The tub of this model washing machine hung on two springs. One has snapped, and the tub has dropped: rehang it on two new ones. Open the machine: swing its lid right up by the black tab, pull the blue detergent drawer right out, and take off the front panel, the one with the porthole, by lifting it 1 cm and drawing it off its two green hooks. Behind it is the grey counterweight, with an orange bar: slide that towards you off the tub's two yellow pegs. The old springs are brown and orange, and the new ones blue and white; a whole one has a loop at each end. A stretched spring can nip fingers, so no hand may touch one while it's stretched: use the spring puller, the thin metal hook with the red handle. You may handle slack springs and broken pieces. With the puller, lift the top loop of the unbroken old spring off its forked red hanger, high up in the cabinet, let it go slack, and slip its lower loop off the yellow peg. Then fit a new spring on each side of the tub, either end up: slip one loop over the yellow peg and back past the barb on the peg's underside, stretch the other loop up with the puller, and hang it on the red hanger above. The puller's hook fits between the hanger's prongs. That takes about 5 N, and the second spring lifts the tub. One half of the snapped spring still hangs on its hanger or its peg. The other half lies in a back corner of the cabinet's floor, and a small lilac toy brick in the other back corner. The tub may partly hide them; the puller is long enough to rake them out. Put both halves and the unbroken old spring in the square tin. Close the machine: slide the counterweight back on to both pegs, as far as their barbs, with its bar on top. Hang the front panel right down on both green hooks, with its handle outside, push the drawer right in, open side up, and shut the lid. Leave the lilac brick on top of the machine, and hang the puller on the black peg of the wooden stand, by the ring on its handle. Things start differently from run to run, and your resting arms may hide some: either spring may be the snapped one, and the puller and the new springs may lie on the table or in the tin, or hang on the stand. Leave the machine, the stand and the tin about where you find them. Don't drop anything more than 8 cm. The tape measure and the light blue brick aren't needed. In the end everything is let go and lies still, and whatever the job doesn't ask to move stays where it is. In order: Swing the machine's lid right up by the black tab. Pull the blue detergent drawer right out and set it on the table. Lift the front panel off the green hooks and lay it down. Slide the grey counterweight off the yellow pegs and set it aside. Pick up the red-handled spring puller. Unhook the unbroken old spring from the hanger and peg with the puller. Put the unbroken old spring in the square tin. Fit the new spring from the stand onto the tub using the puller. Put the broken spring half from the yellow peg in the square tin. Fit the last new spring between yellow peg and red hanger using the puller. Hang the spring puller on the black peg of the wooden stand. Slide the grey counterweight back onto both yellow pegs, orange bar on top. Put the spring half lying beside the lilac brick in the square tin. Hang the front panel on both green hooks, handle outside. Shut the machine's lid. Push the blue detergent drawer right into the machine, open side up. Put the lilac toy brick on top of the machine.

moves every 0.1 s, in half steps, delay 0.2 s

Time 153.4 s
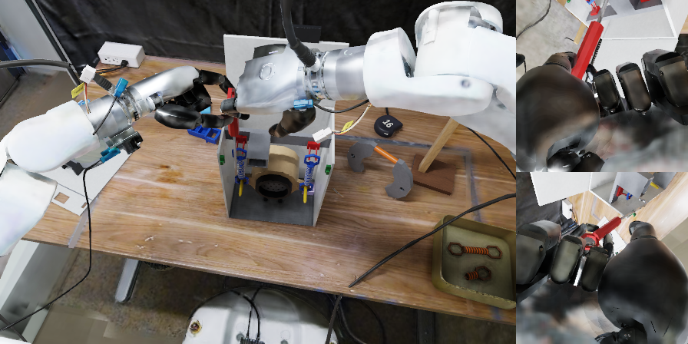C557 R501605340487595527586524455036e606604288 L489614352584553492510499599015e387644265

hold
hold
hold
hold
L507518489493506509490
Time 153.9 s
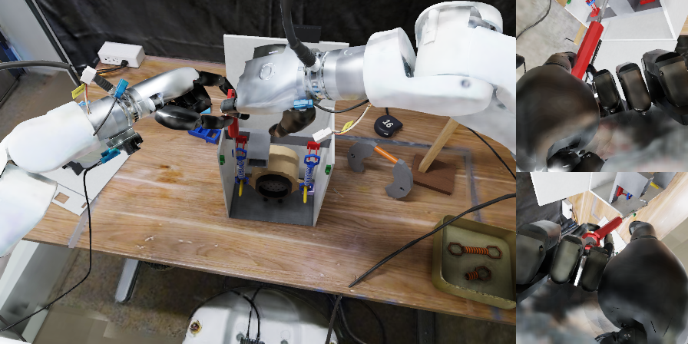C557 R501605340487595527586524455036e606604288 L489615352584553492510500599015e386643265

L513536476486512518490
L524562454478520531490
L532580441472524542490
R507512493493504509500e522506471 L541586430474526544490
R514524486489508520500e537522446 L544584425482526543490
R531550479478516531500 L549584416487528540490
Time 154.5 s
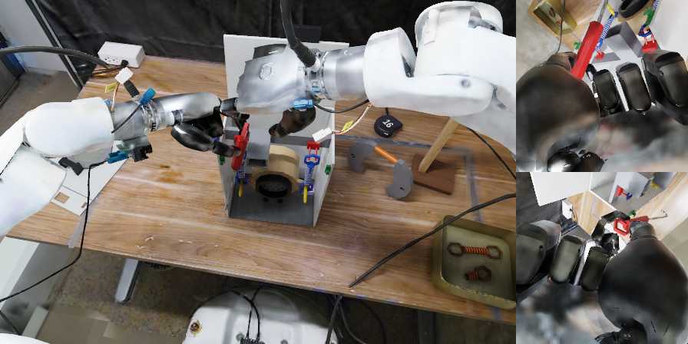C557 R501605340486595526586525455036e608604285 L493629343567568470521521595015e382633275

R538566470467520541500 L551582414491530538490
R552582468461522542500 L552578410495530535490
R558588470459522542500 L551578406499530535490
R565596473455520541500 L553578400502532532490
R569604474453520539500e509526376 L552578396502534530490
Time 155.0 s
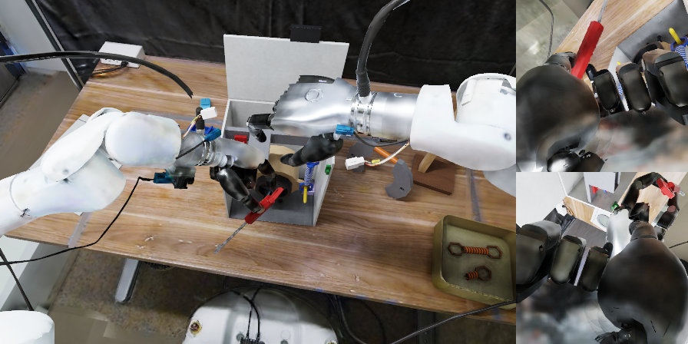C557 R508616334458590509568538437036e619612261 L504649324534582453530538588015e388622294

R574608478453518537500e490560396 L548580392506538529490
R575608473450518543500 L544582393508540531490
R582612476448520544500 L535586392510546531490
R582612476451518541500e470572431 L530588397514548530490
R577610475455516541500e466570448 L519588408518552530490e629450559
